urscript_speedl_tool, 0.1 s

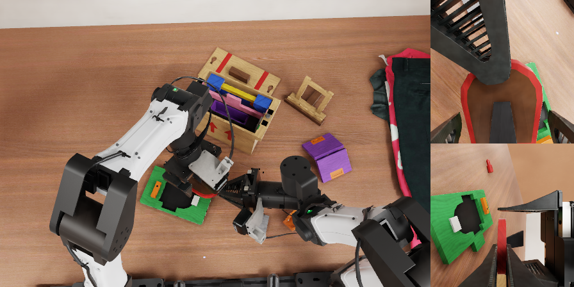R 10 786 188, -95 26 14, -20 -92 34, 7. L -37 801 216, 21 91 -35, -62 -15 -77, 79. Camera 896, 0 93 36, 100 0 0

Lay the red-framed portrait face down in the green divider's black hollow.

speedl(in_tool([0.000, 0.000, 0.000, 0.00, 0.00, 0.00]), a=5) # right
rq_move(255) # right
speedl(in_tool([0.002, 0.005, -0.003, 0.00, 0.00, 0.00]), a=5) # left
rq_move(31) # left
